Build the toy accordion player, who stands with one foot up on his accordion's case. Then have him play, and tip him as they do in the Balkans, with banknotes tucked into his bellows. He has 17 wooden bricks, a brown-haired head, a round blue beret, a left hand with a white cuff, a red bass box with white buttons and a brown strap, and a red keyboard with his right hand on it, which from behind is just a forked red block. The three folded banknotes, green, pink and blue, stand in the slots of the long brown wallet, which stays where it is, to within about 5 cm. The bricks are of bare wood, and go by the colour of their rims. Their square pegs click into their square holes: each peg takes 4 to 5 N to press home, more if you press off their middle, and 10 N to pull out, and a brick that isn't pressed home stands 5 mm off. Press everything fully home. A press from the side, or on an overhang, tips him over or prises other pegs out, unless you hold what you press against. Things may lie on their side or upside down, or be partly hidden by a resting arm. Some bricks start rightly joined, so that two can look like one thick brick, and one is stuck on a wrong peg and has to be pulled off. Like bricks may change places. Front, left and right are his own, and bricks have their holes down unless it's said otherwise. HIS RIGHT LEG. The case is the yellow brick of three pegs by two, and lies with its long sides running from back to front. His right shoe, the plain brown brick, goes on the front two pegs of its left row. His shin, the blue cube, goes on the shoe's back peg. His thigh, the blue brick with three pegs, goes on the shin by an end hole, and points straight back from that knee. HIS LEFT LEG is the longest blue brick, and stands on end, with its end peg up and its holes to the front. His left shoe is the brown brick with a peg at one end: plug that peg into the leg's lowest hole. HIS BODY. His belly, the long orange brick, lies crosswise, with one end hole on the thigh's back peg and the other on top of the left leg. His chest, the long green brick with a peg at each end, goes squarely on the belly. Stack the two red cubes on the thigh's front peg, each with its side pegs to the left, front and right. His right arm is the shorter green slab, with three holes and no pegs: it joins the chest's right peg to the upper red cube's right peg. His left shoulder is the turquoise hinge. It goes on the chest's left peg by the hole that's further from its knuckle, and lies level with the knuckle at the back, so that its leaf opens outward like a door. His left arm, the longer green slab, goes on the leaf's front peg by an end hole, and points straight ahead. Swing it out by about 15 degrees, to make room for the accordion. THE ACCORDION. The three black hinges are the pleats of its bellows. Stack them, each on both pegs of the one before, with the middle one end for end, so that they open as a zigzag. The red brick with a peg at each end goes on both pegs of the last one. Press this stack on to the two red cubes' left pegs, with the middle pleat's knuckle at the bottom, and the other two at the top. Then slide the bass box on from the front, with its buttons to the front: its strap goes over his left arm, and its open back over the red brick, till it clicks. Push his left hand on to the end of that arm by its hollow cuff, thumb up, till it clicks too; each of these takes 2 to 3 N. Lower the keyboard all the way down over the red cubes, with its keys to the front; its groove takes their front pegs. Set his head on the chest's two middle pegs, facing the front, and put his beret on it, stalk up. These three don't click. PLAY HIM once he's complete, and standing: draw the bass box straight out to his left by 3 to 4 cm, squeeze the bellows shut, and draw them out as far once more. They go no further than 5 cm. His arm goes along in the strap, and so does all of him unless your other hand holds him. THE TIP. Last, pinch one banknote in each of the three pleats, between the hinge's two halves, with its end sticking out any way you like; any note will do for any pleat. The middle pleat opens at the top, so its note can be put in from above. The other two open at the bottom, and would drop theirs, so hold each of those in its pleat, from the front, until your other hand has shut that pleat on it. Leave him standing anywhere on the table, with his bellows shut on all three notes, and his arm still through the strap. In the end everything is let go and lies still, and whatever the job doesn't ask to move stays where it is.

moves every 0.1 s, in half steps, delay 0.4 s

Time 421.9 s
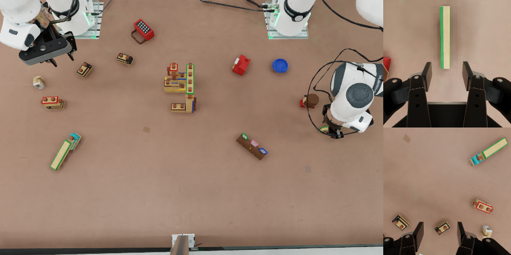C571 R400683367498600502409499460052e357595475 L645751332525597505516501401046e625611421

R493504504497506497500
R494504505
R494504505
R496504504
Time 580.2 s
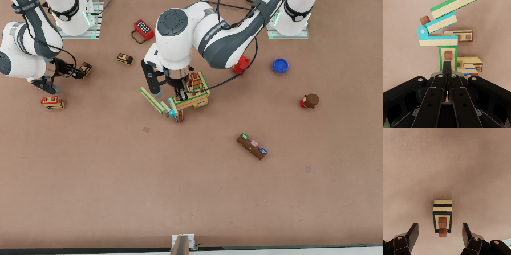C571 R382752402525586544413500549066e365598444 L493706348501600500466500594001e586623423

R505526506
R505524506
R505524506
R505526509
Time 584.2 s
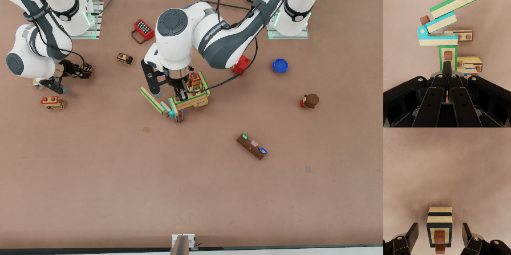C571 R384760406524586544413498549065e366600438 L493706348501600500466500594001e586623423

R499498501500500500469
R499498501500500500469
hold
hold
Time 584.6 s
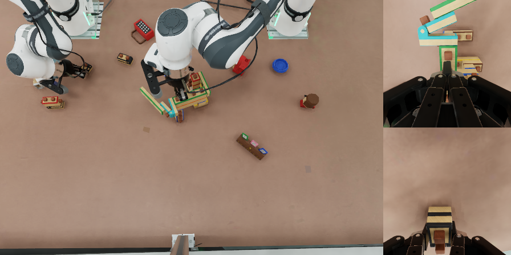C571 R384760405524586545413499549032e366600438 L493706348501600500466500594001e586623423

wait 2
R499478501
R499458501
R508426503500488500490
R517400506497478500490
R528402510494462503490
R533416516493450504490
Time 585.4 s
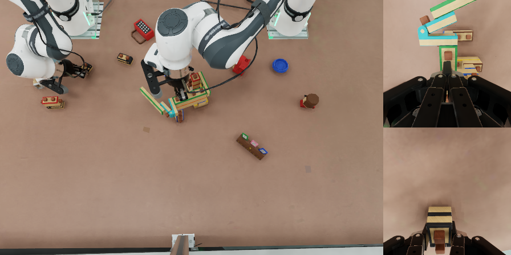C571 R384759406524586546413498549032e366600440 L493706348501600500466500594001e586623423

R537440520493444507490
R537460523494442505490
R534474520495440507490
R533480516497440506490
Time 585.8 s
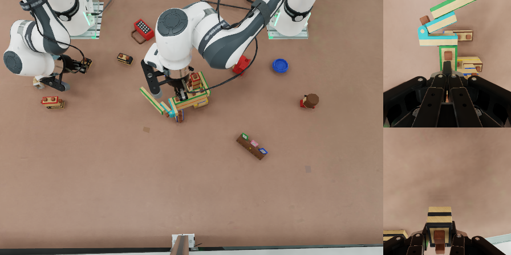C571 R389747406521585549407501537032e367597447 L493706348501600500466500594001e586623423

R532482511497442506490
R533482510496442504490
R532484509496442504490
R534484507496440504490
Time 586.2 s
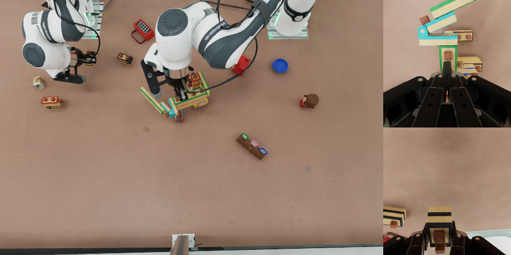C571 R397743410506585552400501510032e370596453 L493706348501600500466500594001e586623423

R534484507497440503490
R538486506498440504490
R537486505497440506490
R538488503497440506490
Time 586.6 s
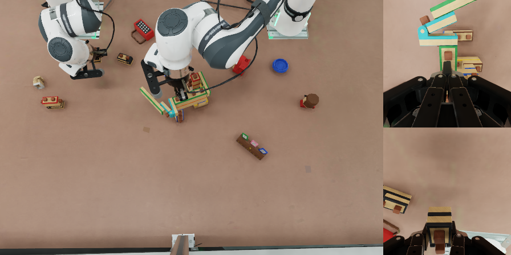C571 R404740413492586550402502482032e373596454 L493706348501600500466500594001e586623423

R541490503498440504490
R542490502497442503490
R541490501497442503490
R543490499497442503490
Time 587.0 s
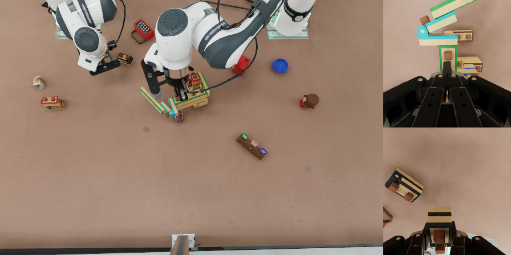C571 R411738416478586545411502454032e375596455 L493706348501600500466500594001e586623423

R543492499497440503490
R545496499496440504490
R545512499496442504490
R544524498496444504490
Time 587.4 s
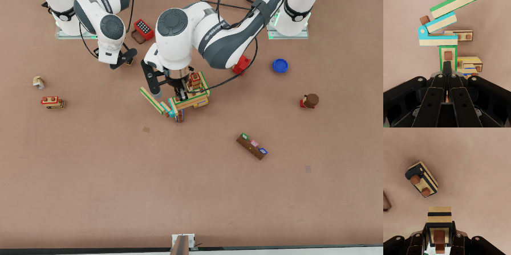C571 R419736418467587537427502431032e378597455 L493706348501600500466500594001e586623423

R533524495498458504490
R523532490499472501490
R518536484497482500490
R512538481497486500490
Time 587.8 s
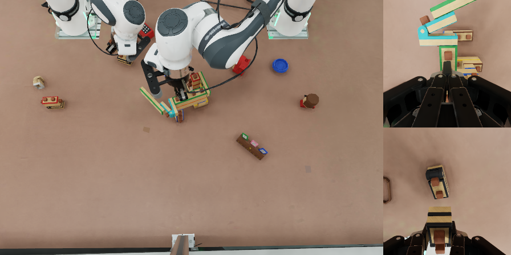C571 R425736421458587526450501414032e381597455 L493706348501600500466500594001e586623423

R511536482494488500490
R512528484494490500490
R511524485494492500490
R511522485494494500490
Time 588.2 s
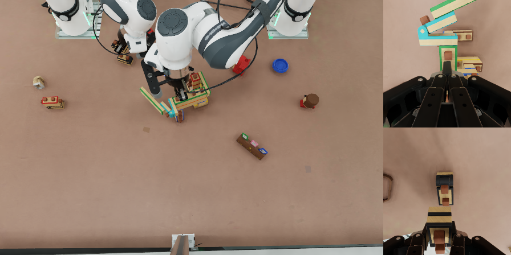C571 R427740422454586523459502409032e384599451 L493706348501600500466500594001e586623423

R509524483492496500490
R509526483492496500490
R506522483492496500490
R506516483492498500490
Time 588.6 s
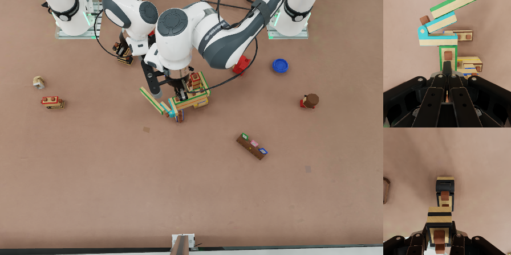C571 R428743422454586523461503408032e385600448 L493706348501600500466500594001e586623423

R506512483492498500490
R505508482490498501490
R505508482490498501490
R505508482490498501490
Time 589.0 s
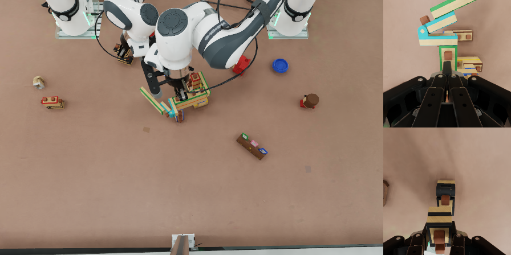C571 R428746422454586523462504408032e386601446 L493706348501600500466500594001e586623423

R506508483490498501490
R506508483492500500490
R506508483492500500490
R506508483492500500490
R506508483492498500490
R508508485492498500490
R505506487493498501490
R505506490493500501490
R505506490493500501490
R505506490493500501490
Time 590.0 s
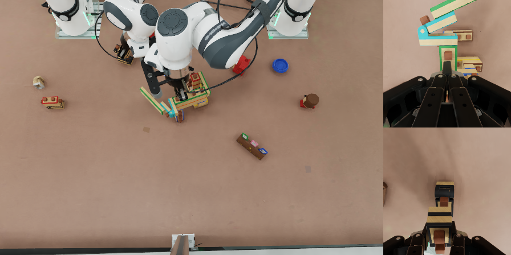C571 R428746421454586522462503407032e386601446 L493706348501600500466500594001e586623423

R505506490493498501490
R505506490494498500490
R505504490494498500490
R505504490494498500490
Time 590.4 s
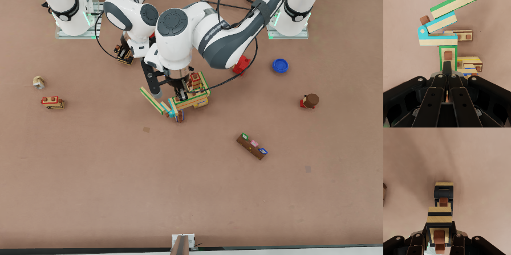C571 R428746421454586521462503408032e386601446 L493706348501600500466500594001e586623423

R505504490
R505504490
R505504490
R503504492
R502504496
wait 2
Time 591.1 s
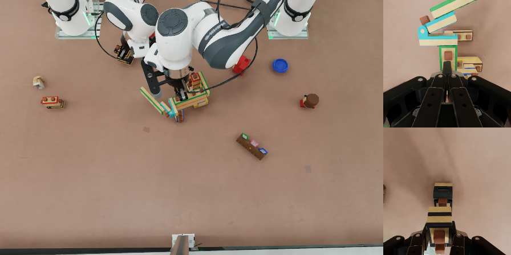C571 R429746420454586520462502407032e386601445 L493706348501600500466500594001e586623423

hold
hold
hold
R500504500
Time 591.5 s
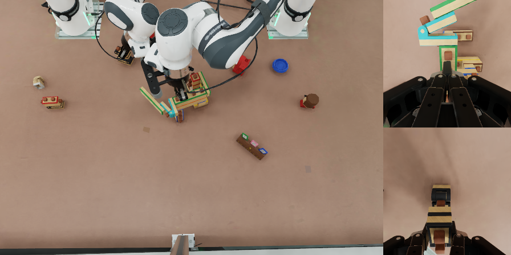C571 R429747420454587519463500407032e387601445 L493706348501600500466500594001e586623423

R500508500500498503490
R499510501
R499510501
R499508501
R500508500
R500506500
R500504500
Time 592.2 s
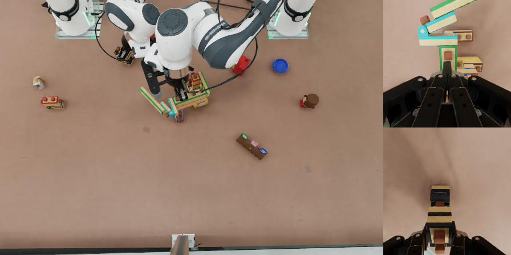C571 R429748420453586518464499407032e387602444 L493706348501600500466500594001e586623423

hold
hold
hold
hold
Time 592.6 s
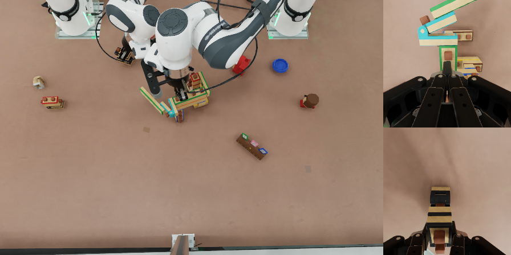C571 R428749420453586518464500407032e388602443 L493706348501600500466500594001e586623423

R500504500
R500508500
R500512500500500503490
R500514503
R500516503500498503490
R498520504
R497520503
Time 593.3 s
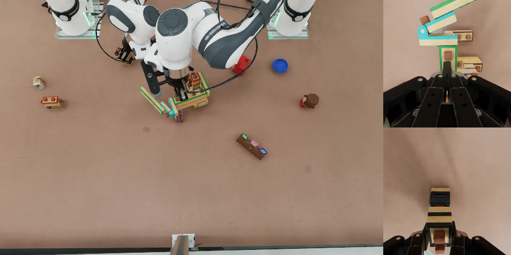C571 R429749419452586518464499407032e388602443 L493706348501600500466500594001e586623423

R499514501
R500514503
R500518506
R500522506
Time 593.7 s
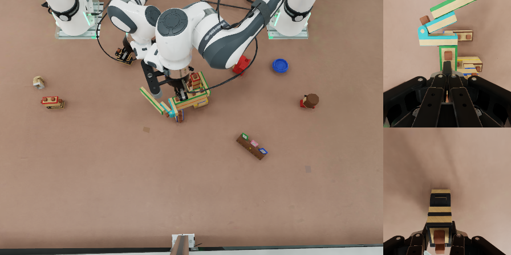C571 R429751420451586517465498406032e389603442 L493706348501600500466500594001e586623423

R500528506503500497490
R500532508
R501534510
R499536511
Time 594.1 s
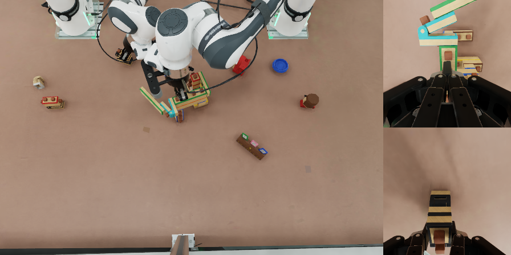C571 R429751420451586516465498406032e389603441 L493706348501600500466500594001e586623423

R499538511504502496490
R501544513504502496490
R501548516506502495490
R501548516506502495490
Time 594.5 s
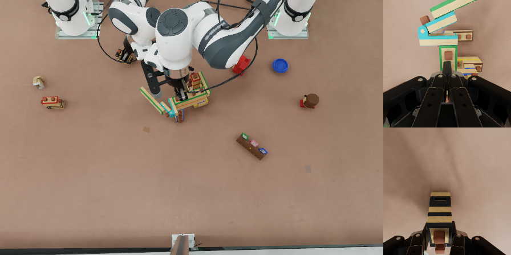C571 R429752420451586517465498406032e390604441 L493706348501600500466500594001e586623423

R501548516506502495490
R499536511504502496490
R500524508503502497490
R500512506
R499502501501500499490
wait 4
R499502501501500499520
R499502501501500499520
R499502501501500499520
R499502501501500499512
hold
hold
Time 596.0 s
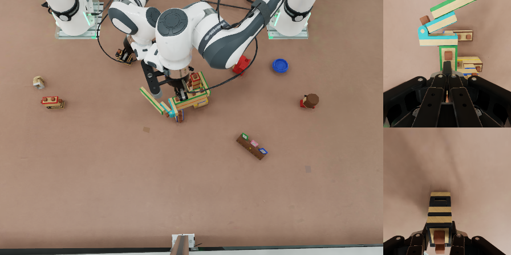C571 R429752420451586517465498406039e390604441 L493706348501600500466500594001e586623423

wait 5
R510482499
R519464497
R532432487500506500500
R538402479499512501500
R517398471497528503500
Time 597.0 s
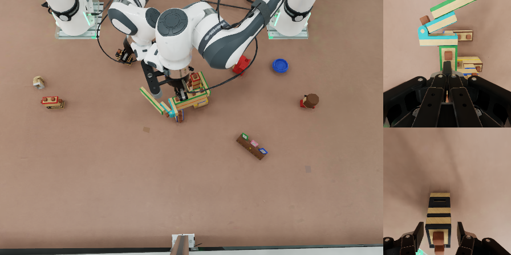C571 R429752419451586517465498406052e390604440 L493706348501600500466500594001e586623423

R495406464496540501500
R468430464493550501515
R451448466493556501515
R443462470491558502513
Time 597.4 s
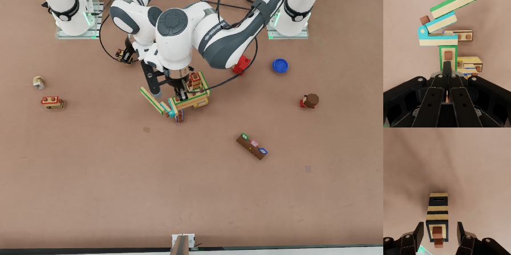C571 R433745416452586518460498408052e388603442 L493706348501600500466500594001e586623423

R439472477493558504500
R436476483493558504500
R437478484491558502500
R437478484491558502500
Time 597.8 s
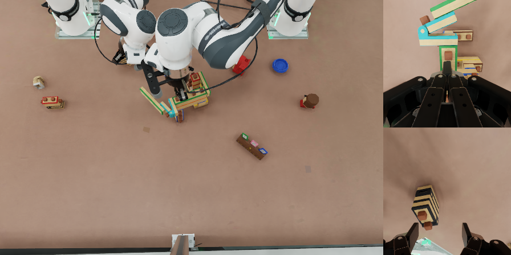C571 R428738408458587527440496420067e384601445 L493706348501600500466500594001e586623423

R440480481490558501500
R442482480489558499500
R444484480489560499500
R444484480487560501500
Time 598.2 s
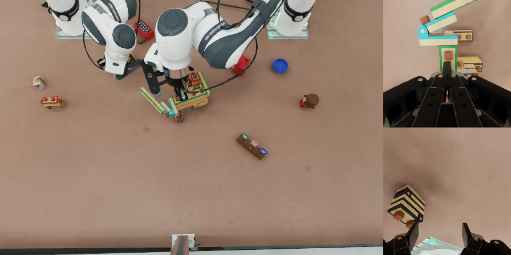C571 R418737403465587535421492440066e380599445 L493706348501600500466500594001e586623423

R444484480489560502500
R446484479490558501500
R447484478489558499500
R449484476489558499500
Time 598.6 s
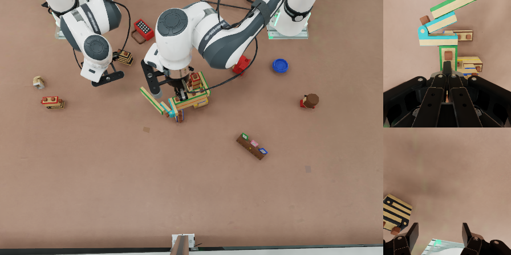C571 R408737398475588540407490464066e376598446 L493706348501600500466500594001e586623423

R449484476489560499500
R450484478490560501500
R450484478490560501500
R452484476490560501500
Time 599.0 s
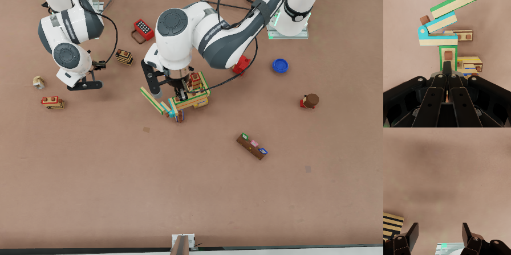C571 R398737392486590542401488491066e372598447 L493706348501600500466500594001e586623423

R452484476489558499500
R452484476489558499500
R452484474489560499500
R452482474492560500500
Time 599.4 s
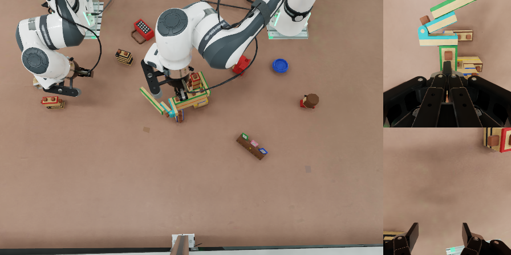C571 R389737387496591541403487520066e369597448 L493706348501600500466500594001e586623423

R453482472492560500500
R453482472492560500500
R455484471492558500500
R456482470490558498500
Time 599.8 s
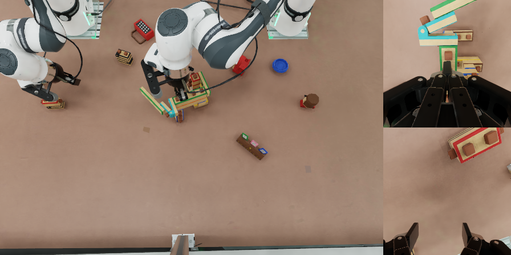C571 R379737381507593536412488546066e366597448 L493706348501600500466500594001e586623423

R455482468490558498500
R455484468492560500500
R455484468492560500500
R456488467492560500500
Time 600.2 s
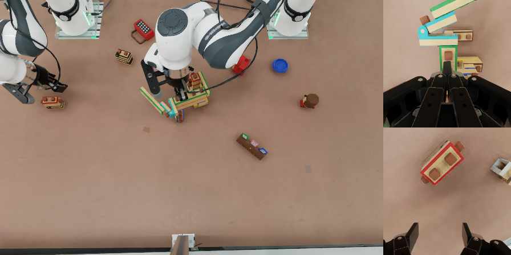C571 R369737376515594529428490569066e363597449 L493706348501600500466500594001e586623423

R458490465490558498500
R458498465490558498500
R458504465493558498500
R465520467493556498500
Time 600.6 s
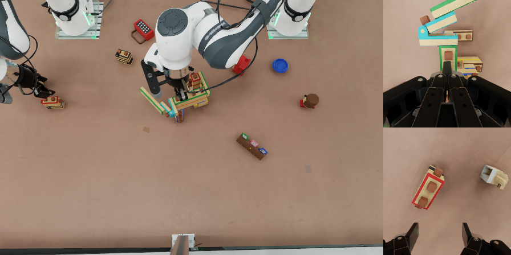C571 R360737370521596520450493586066e361597449 L493706348501600500466500594001e586623423

R472532469494552497500
R484534474496542498500
R498538483500528497500
R511534488500518497500
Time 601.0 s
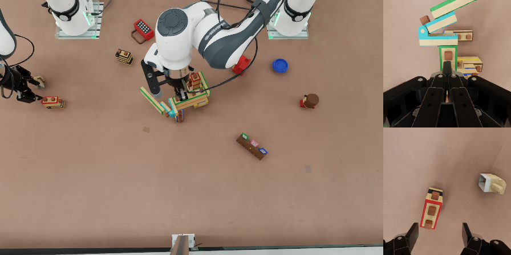C571 R351737365525597508475498597066e359597448 L493706348501600500466500594001e586623423

R516530491500512497500
R519524491500510497500
R520516492500508497500
R523512493500506497500
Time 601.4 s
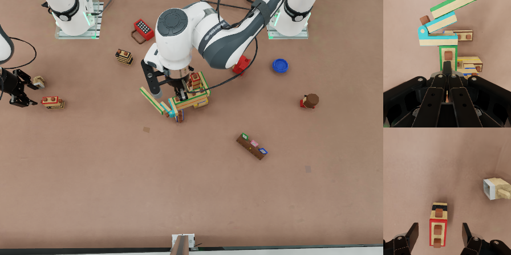C571 R348743363525597503490500600066e358598445 L493706348501600500466500594001e586623423

R523512493
R523512493
R523514493
R523512493
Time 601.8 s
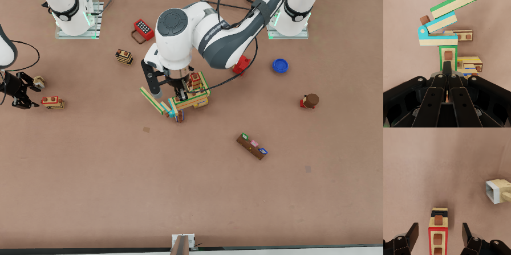C571 R348747363525597503493499600066e358599441 L493706348501600500466500594001e586623423

R522506494
R522502494
R520498492
R520496492
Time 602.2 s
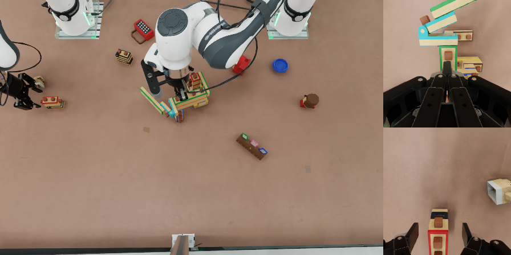C571 R348749363525597503493499600066e357600440 L493706348501600500466500594001e586623423

R519496494
R519496494
R519496494
R519496494
R519496494
R516496494
R510498496
R506498497
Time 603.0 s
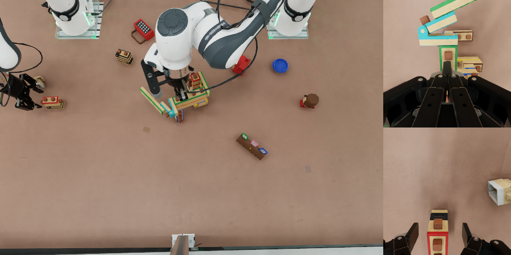C571 R349749362526597503494499600066e358600439 L493706348501600500466500594001e586623423

hold
hold
hold
R506516500
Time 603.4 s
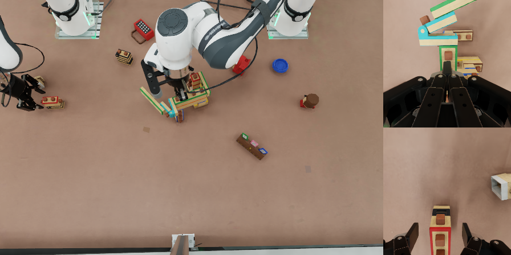C571 R351749362526596502494499600066e358600439 L493706348501600500466500594001e586623423

R510528502
R511534503
R511540503
R508538500
R506534500
R504528499
